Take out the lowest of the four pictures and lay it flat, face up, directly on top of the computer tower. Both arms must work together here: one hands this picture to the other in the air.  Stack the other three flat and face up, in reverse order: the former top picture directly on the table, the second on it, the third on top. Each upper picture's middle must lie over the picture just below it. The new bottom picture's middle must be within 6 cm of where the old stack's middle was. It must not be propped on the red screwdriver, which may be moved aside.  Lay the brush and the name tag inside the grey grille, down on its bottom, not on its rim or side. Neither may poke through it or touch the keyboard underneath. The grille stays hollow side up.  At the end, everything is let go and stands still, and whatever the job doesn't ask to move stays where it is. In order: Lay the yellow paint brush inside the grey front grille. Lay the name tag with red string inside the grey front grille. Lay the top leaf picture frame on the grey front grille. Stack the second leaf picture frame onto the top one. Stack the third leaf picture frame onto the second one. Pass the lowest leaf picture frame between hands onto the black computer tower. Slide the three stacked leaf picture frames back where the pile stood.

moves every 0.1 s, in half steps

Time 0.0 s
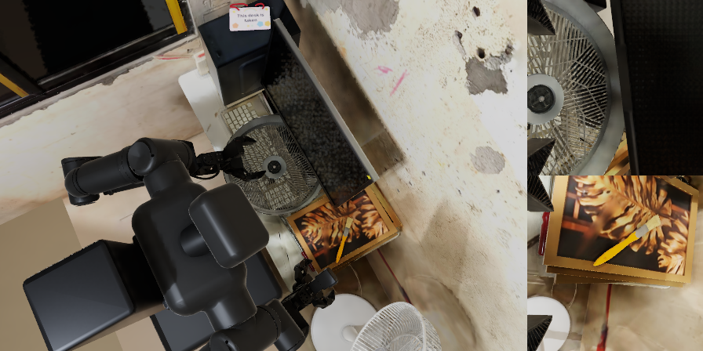C577 R554835244546583532559499419108e462781181 L506832345579556526531500405108e380763306

R501500503 L498492510500502500500
R504500506500496500500 L497486521500506500500
R507498512500492500494 L494470541501510498500
R510498516500490500494 L489458555504512497500e483476554
R509498513500494500495 L489468546504508500500e486480544
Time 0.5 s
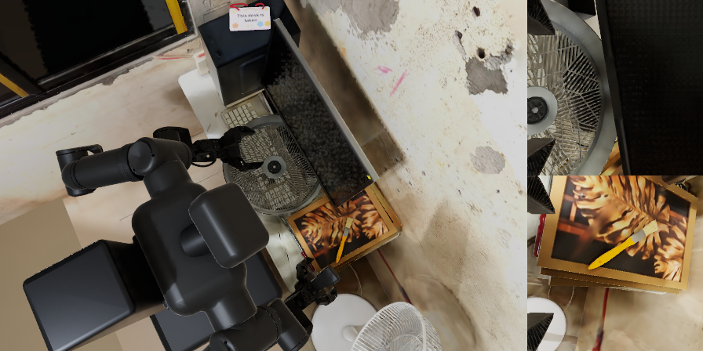C577 R555834246544583534562499422104e466782180 L504827352581555520525499403108e378760312

R509498513500494500491e533504482 L491468542503510499500
R509498518500492500493e541504480 L490462549501512498500
R521498508499492497495 L489454566504514497500
R513498506 L493470543503508499500
R510498507500494500494 L488468543504506500500
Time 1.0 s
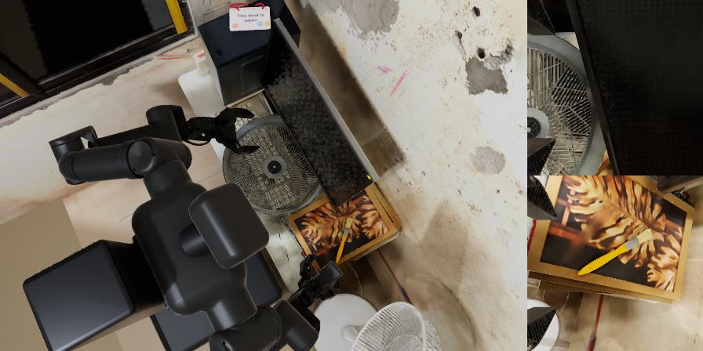C577 R557834250542583537567500426096e474783177 L502818363584553512515499401108e376757320

R511498514500490500494 L488458543501510498500
R516498517500490500495 L487446556504512497500
R513498519500490500491 L486444553503510499500
R513496519500490500493e548500483 L486440549503508499500
R511498519500490500495e550496479 L487436545503506499500
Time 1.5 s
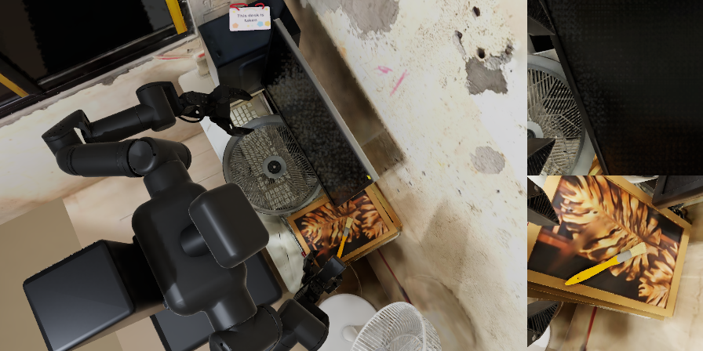C577 R559833255537583541574501432085e483784175 L500805373586552504506499400108e375753326

R519498502499496497500 L492460527
R514498509499494497494 L493458523503504499500
R511498514500492500494 L491444524499506497500
R511498519500490500495 L490430535504506497500
R508498511500494500500 L492456525
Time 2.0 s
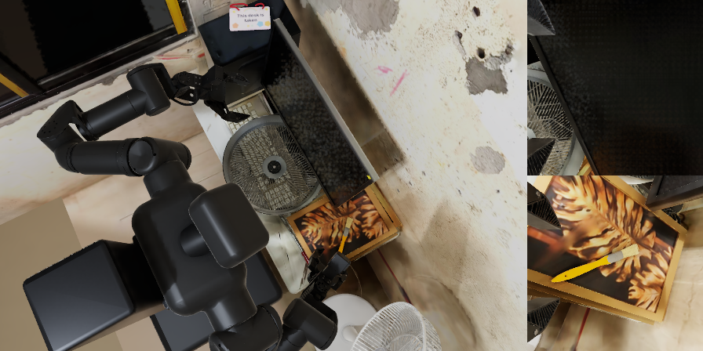C577 R562833257536583543577500436079e490784174 L498793379586550501501499400108e374750329

R508498511500492500493e534492485 L492458525503504499500
R508500515500490500494e543488483 L490446526499506497500
R518498513499492497495 L488432539502506496500
R509498509 L492456527
R507498512500494500493 L493458532
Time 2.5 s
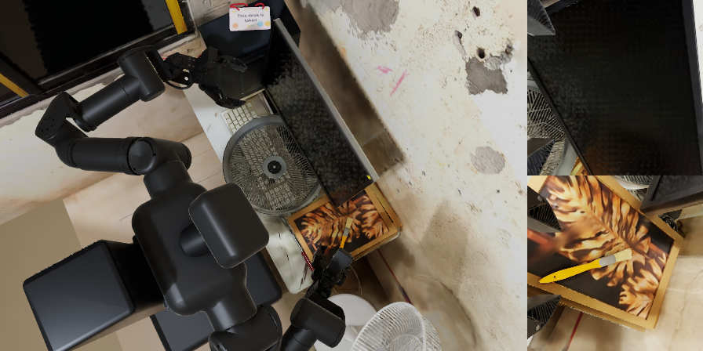C577 R564832260533582546581500441073e498783172 L496780385587549497497499400108e374748334

R509500518500490500493e548486487 L491450538500502500500
R514498518500490500495e554482484 L489440546
R518498513498490499492 L489452557502496501500
R516496518500488500494 L489462566501490503500
R513496519500490500495 L490470562500490504500
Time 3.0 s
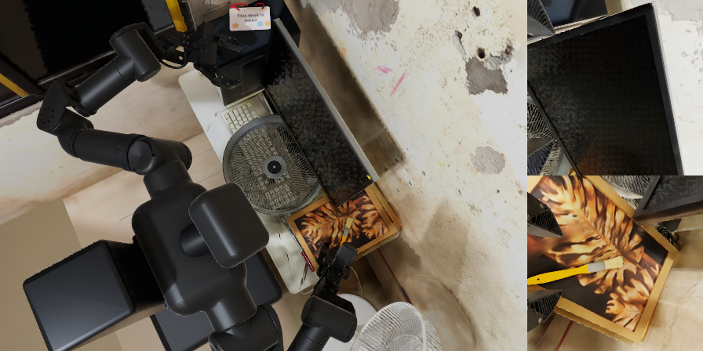C577 R567832265529582549586500449062e508780170 L493769397587550499500499400108e376745342

R515498516500490500492 L491480565501488507500
R511498519500490500493e545476488 L491488571500484509500
R515498516499490497495e548472487 L491490575500482509500
R512500508499494497500 L496492547502490505500
R509500509500494500493 L497496547501494507500
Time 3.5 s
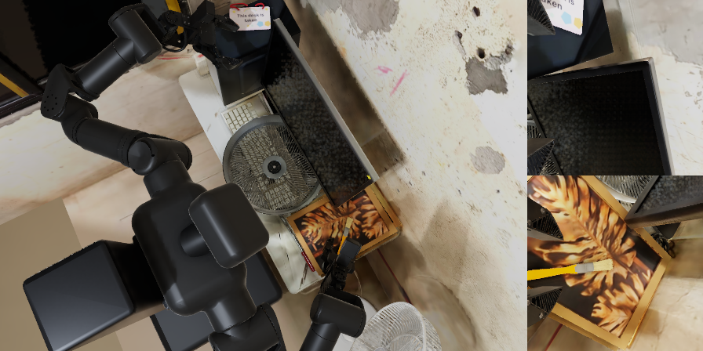C577 R569831269525582551590500456055e517776168 L491767412583556508510499401108e380741351

R509498513500492500493 L494500564499492511500
R515496516500490500495 L494498577500492513500
R513498519500490500492e543476498 L495502575499496517500
R516500518501490498493e542476500 L498504574498502519500
R515502514499492497495 L499504572498504519500
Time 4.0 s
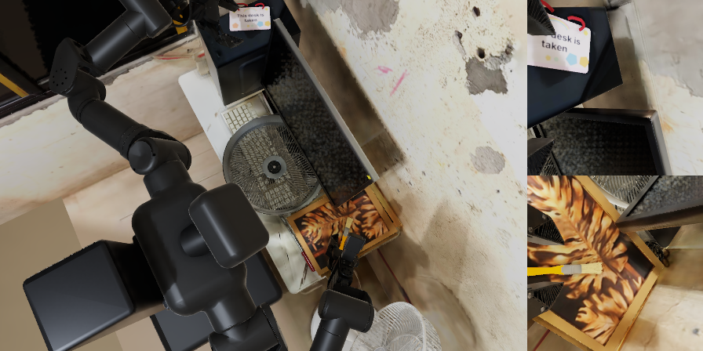C577 R572831273521582554593500463044e525772169 L490768430574567509512500401108e388733365

R513510519498492499495 L504512571497508521494
R513516524500492500500 L509520564497510521494
R509514518 L508516544498506513494
R507518512 L508524526498502508500
R507520514e513500510 L508532520499502506500
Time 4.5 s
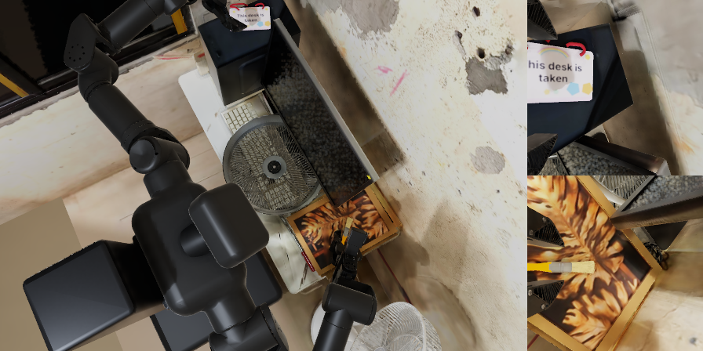C577 R574834277519582554594500467040e529772172 L492772442566575504507500400102e398726375

R504520515e513500510 L513532515499504506500
R504514506 L509528509
R504510502 L510522502
R503506504 L506520501
R500506504 L506516501
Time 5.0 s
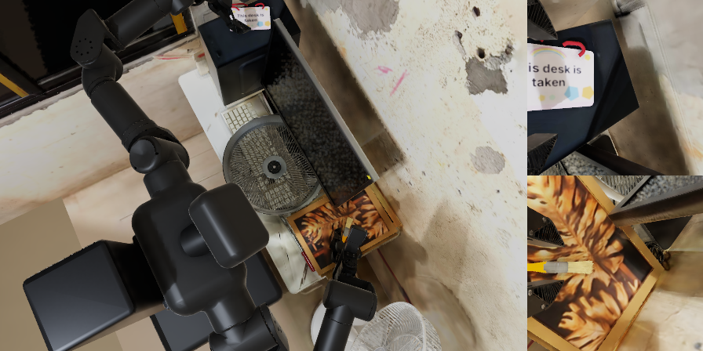C577 R575837279519582554594500467040e530772173 L495778443564577503506500400102e401726377

R500504504 L504512500
R499504502 L504508500
L504508500
L504510500
L504512500
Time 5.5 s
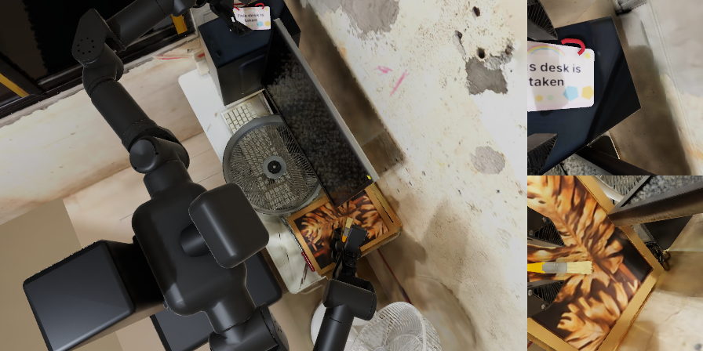C577 R575837279519582554594500467040e530772173 L496780443564577503506500400102e401726377

L504508502
L502504501
hold
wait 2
R502504501
R503508499
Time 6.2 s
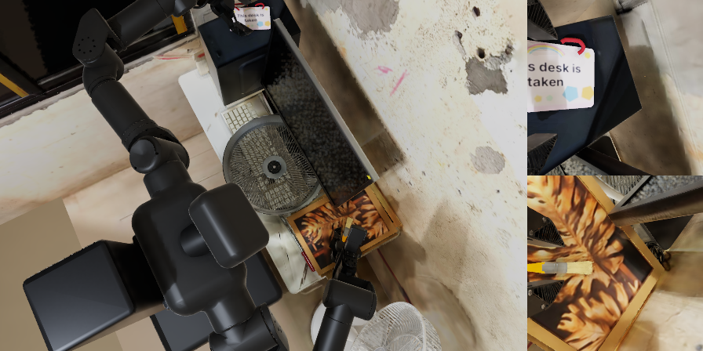C577 R575838279519582554594500467040e530772173 L496780443564577503506500400102e402726377

R501510498
R501508498500502500500
R499510497
R501510498
R501510498
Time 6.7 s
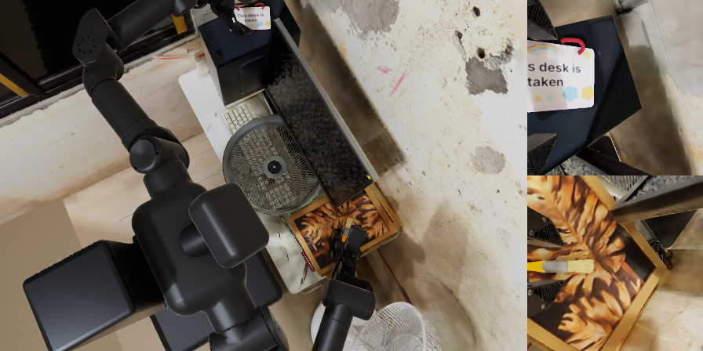C577 R575840279520582554594500466040e530773173 L496780443564577503506500400102e402726377

R499510497
R498512499
R498510499
R498510499
R498510499
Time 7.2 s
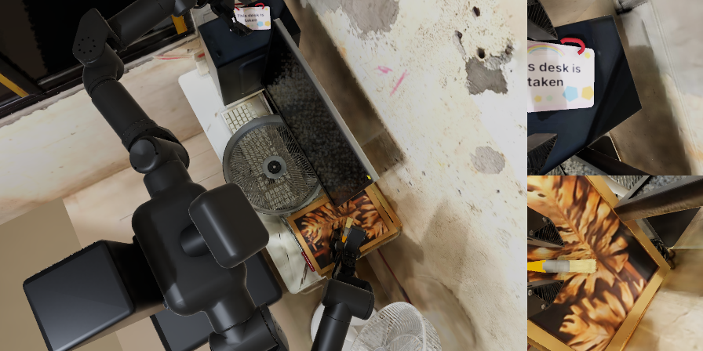C577 R576842279520582554594500466040e529773173 L496780443564577503506500400102e402726377

R498512499
R498512499
R498510499
R499510497
R500500500
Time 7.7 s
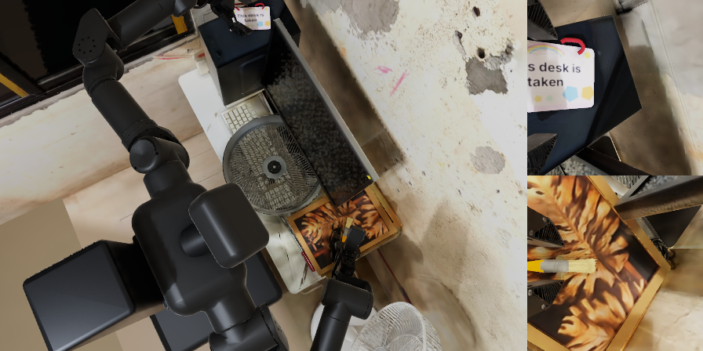C577 R576843280520581555594500467040e529773173 L496780443564577503506500400102e402726377

R500500500500500500500
hold
hold
R500502496500500500460
R500502496500500500460
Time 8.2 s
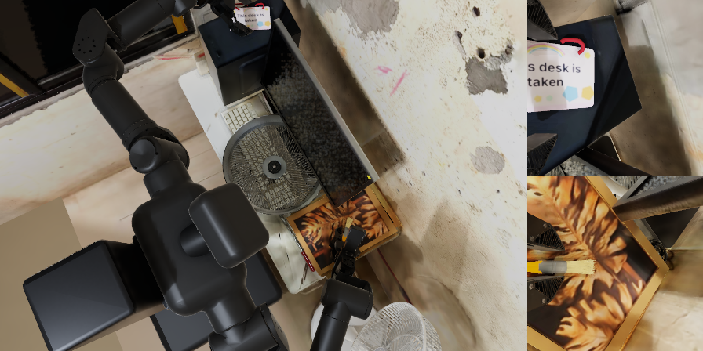C577 R576843280520581556594500467023e529773173 L496780443564577503506500400102e402726377

R500502496498500499469
R501504494497500501485
R501504494497500501485
R500504496498500499485
R500504496
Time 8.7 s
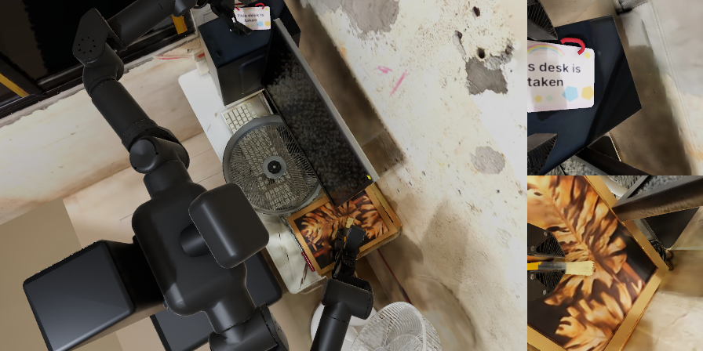C577 R576843280520581556594500467016e529773173 L496780443564577503506500400102e402726378

R500504496
R500504496
R500504496
R500504496
R500504496
R500504496
R500504496
R500504496 L502504505500498500500
R500504496 L505508509
R500504496 L504506506500498500500
R500504496 L503506508
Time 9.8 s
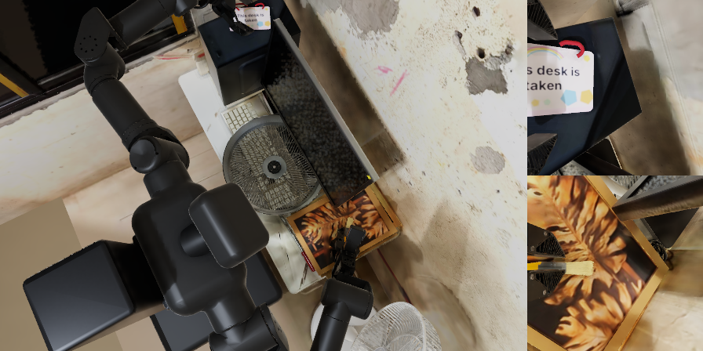C577 R576843280520581556594500467016e529773173 L497782445564577504507500400102e403726378

R500504496 L505508509500496500500
R500504496 L505506509
R500504496 L505506509
R500504496 L506506512500496500500
R500504496 L506506507
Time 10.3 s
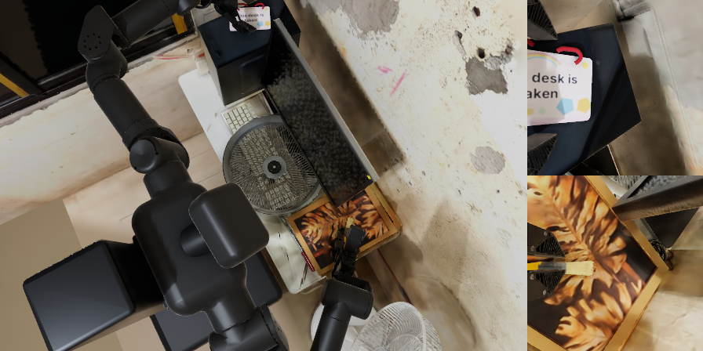C577 R576843280520581556594500467016e529773173 L498783447564577506510500400102e404725379

R500504496 L501508503
R500504496 L499512502
R500504496 L500514500
R500504496 L500514500
R500504496 L500500500
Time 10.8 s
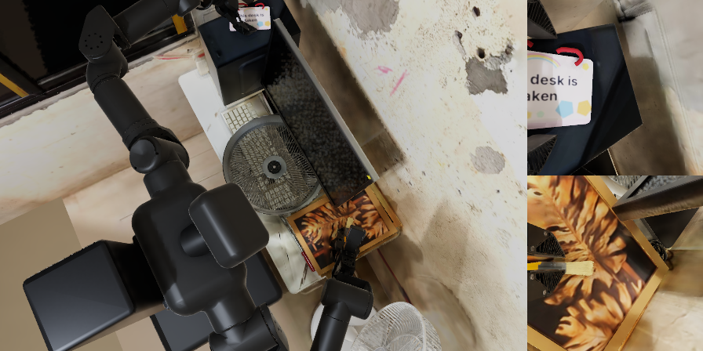C577 R576843280520581556594500467016e529773173 L499785448565576507510500401103e405725379

R500504496 L500500500
R500504496
R500504496
R500504496 L500498500501500498487
R500504496 L500494500501500498487
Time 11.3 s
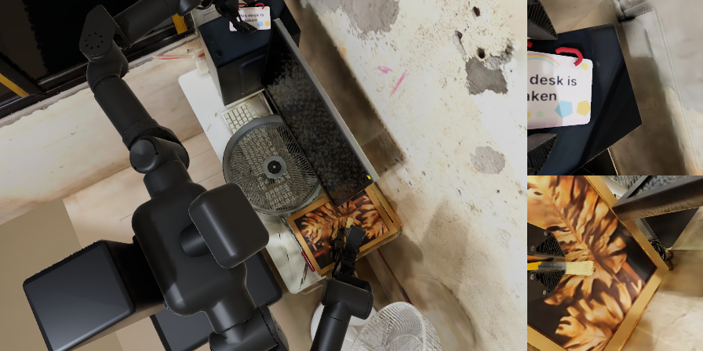C577 R576843280520581556594500467016e529773173 L499784448565576506510500401099e405725379

R500504496 L498494499500500500479
R500504496 L498494499500500500483
R500504496 L498496499499500502472
R500504496 L496496500501500503477
R500504496 L494496499501500503483
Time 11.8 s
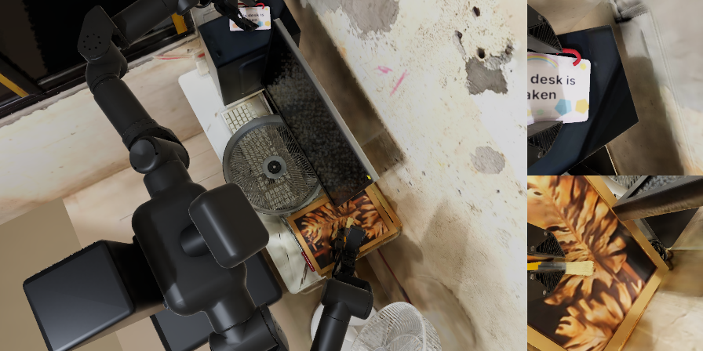C577 R576843280520581556594500467016e529773173 L498782447565576506510500400079e404725379

R500504496 L494498499499498502486
R500504496 L496500498500498500486
R500504496 L498500499500500500486
R500504496
R500504496
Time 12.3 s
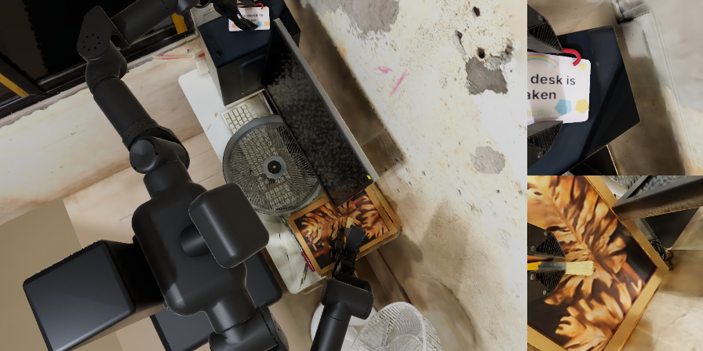C577 R576843280520581556594500467016e529773173 L498782447564576506510500401079e404725379

R500504496
R500504496
R500504496
R500504496
R500504496
R500504496
R496496494 L498490499
R493488492 L496482498
R476478486 L492464494502498496490
R462468482 L487452490
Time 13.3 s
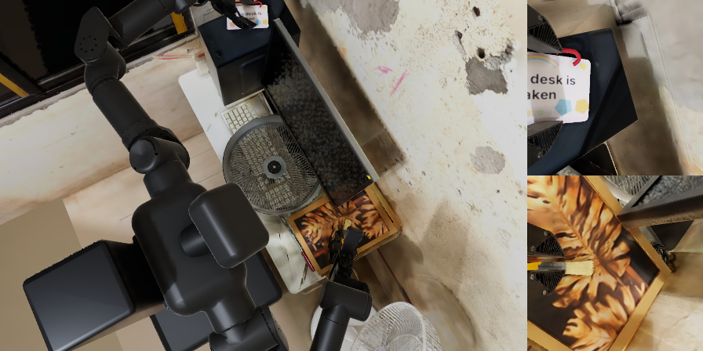C577 R572841278520581555594500467016e528772171 L496778446564576507511500401079e402726377

R443470484503502499490 L473450478501498489490
R434476489 L465454470502496486490
R442484497504502502490 L464468474502494487490
R446486512507504499490 L468474465502496486490
R440486524508506497490 L460482454502494481490
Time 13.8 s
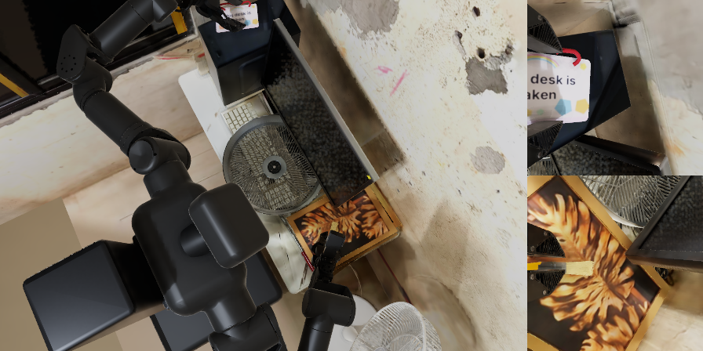C577 R559836277523579556593499464016e519773167 L487770439572569510515500401079e391731368

R432488532509504500490 L454486452503494479490
R437490543509504500490 L472488447504498482490
R444490553509506500490 L485490442503502484490
R440488560509506500490e451548543 L492490437502504486490
R463492540507504499490e464530529 L495496460500502491490
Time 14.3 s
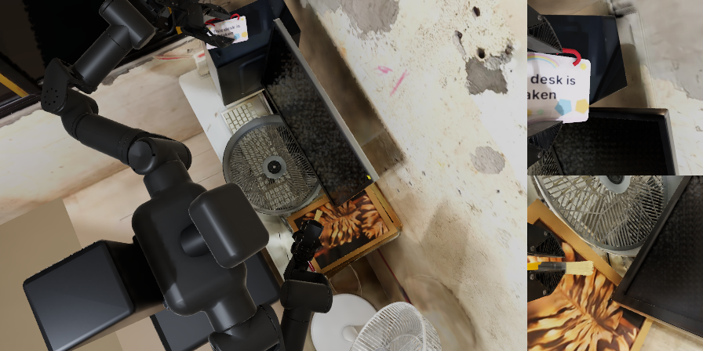C577 R546835287527576559591499459016e509782173 L481768426581558512515499401079e380740352

R467494546506504501490 L510498456501506494490
R471496557504506500490 L522498440502512492490
R460492574506504501490 L525500423500514491490
R477492549 L516500452501508494490
R481496549502504501490 L518500453501508494490
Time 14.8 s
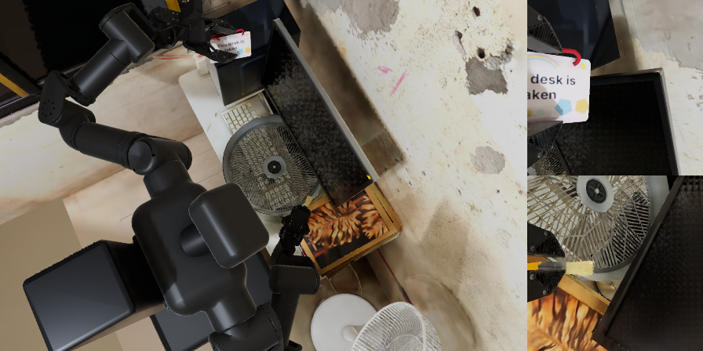C577 R539835299530574560590500455016e503789184 L485768413585553506508499400079e377743346

R485500559500506500490 L524500440501512494490
R475496581504506502490 L531500426501514494490
R487496556 L522500449500510496490
R483496554502504501490 L518500458500508496490
R486498562501506498490 L518500453501508494490
